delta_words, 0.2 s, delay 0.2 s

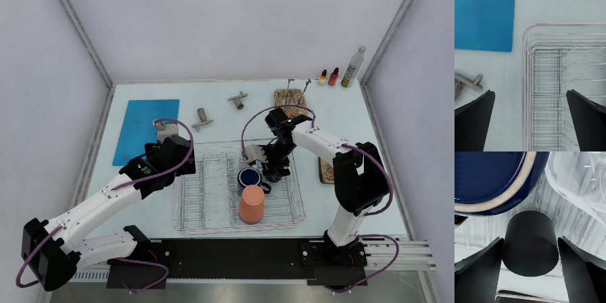R 132 889 451, -39 91 -11, -25 1 97, 63. L -187 785 429, -6 64 76, 100 1 7, 86. Camera 952, -2 86 51, 100 3 0

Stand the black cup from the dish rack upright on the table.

R left 1 up 52 close 15 L right 0
